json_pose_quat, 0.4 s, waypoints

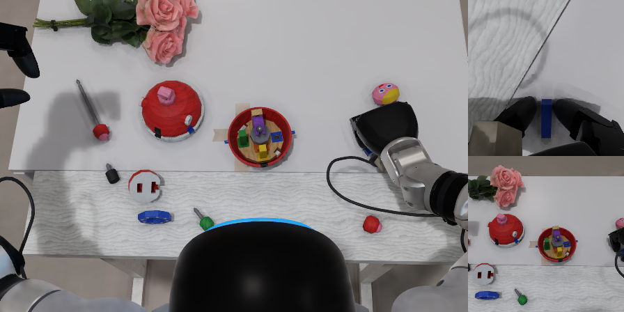R 316 -180 8, 1 0 -100, 87 49 1, 18, tips -8 65 126, -12 91 123, -48 36 55. L 302 274 309, -4 -60 -80, 89 -39 25, 17, tips 17 72 123, 17 95 127, 51 47 52. Camera -1 2 845, 35 5 -93, -1 -100 -6
{"right": {"position": [0.316, -0.180, 0.008], "rotation": [0.005, 0.505, 0.863, 0.002], "gripper": 0.018, "thumb": [-0.008, 0.065, 0.126], "index": [-0.012, 0.091, 0.123], "middle": [-0.048, 0.036, 0.055]}, "left": {"position": [0.302, 0.274, 0.309], "rotation": [0.261, 0.813, 0.488, -0.184], "gripper": 0.017, "thumb": [0.017, 0.072, 0.123], "index": [0.017, 0.095, 0.127], "middle": [0.051, 0.047, 0.052]}}

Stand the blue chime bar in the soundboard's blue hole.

{"right": {"position": [0.316, -0.180, 0.006], "rotation": [0.002, 0.507, 0.862, 0.004], "gripper": 0.000, "thumb": [-0.007, 0.069, 0.124], "index": [-0.011, 0.087, 0.122]}, "left": {"rotation": [0.267, 0.810, 0.488, -0.185], "gripper": 0.022, "thumb": [0.017, 0.073, 0.122]}}
